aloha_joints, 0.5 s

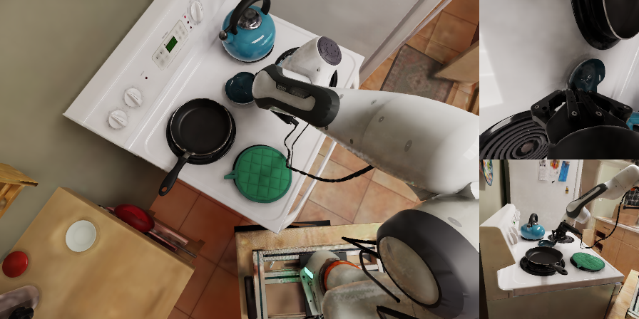R joints 3 17 12 -119 29 153 21, 626 200 24, 23 36 -91, 49 76 42, 7. Camera 225 300 749, 22 -2 -97, -6 -100 1
[0.057, 0.301, 0.213, -2.083, 0.511, 2.674, 0.375, 0.08]

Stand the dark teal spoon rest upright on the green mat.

[0.003, 0.097, 0.214, -2.198, 0.561, 2.499, 0.179, 0.00]
